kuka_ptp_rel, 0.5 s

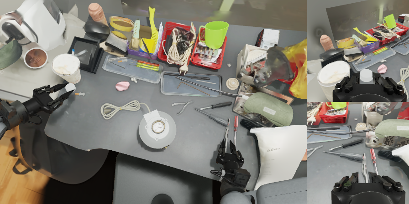R joints 0 40 -106 127 78 40 84, 320 -217 31, 70 -11 -70, -15 -99 0, 27. L joints 29 -2 37 -93 -61 -9 27, 468 370 154, 63 -56 -54, -69 -72 -5, 31. Camera 230 60 1003, 23 1 -97, 5 -100 0

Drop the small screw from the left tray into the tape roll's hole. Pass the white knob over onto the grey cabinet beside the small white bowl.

R: PTP_REL {A1 -6.67, A2 -3.71, A3 8.02, A4 0.05, A5 -1.67, A6 -5.07, A7 -1.41}
R: GRIP(26.1)
L: PTP_REL {A1 3.79, A2 -6.97, A3 2.98, A4 20.23, A5 -13.60, A6 -10.39, A7 -1.35}
L: GRIP(19.1)
